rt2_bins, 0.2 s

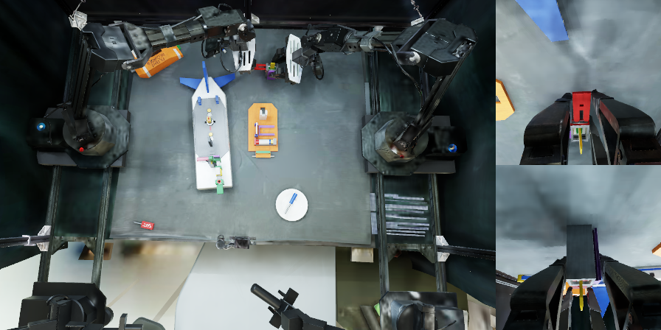R 242 -83 35, 2 57 -82, -100 2 0, 30. L 246 -13 60, 0 -12 -99, 100 2 0, 20. Camera -248 -16 963, 18 0 -98, 3 -100 0

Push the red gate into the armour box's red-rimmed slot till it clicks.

0 128 128 128 128 128 128 255 128 128 128 128 128 128 255
